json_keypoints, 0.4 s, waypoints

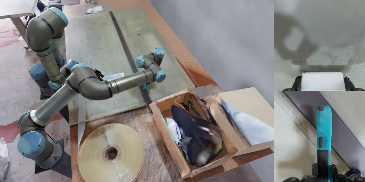R 768 80 44, -15 9 -98, -74 65 18, 19. L 434 226 21, 66 1 -75, 0 100 1, 61. Camera 429 -675 998, 18 58 -80, 95 -30 0
{"right": {"points": [786.5, 68.8, 162.0, 782.3, 67.0, 40.5, 753.6, 92.2, 47.3]}, "left": {"points": [354.1, 225.0, 110.9, 433.8, 265.9, 21.4, 434.0, 185.4, 21.0]}}

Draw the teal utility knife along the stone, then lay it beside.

{"right": {"points": [786.6, 68.7, 190.6, 776.1, 73.2, 70.7, 761.3, 86.2, 74.2]}, "left": {"points": [353.8, 224.9, 110.8, 433.7, 245.4, 21.3, 433.8, 205.6, 21.1]}}
